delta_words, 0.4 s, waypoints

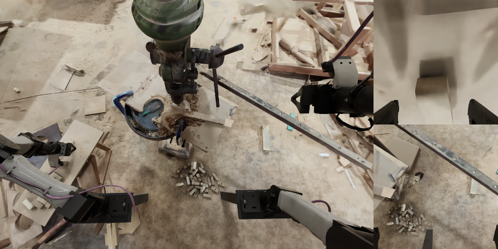R 353 408 229, -2 86 50, 100 0 3, 90. L -638 920 198, 6 97 25, -99 3 11, 56. Camera 718, 1 94 35, 100 -1 0

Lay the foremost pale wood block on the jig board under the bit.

L left 3 down 13 near 2 tipnear 1 tipleft 1 close 1
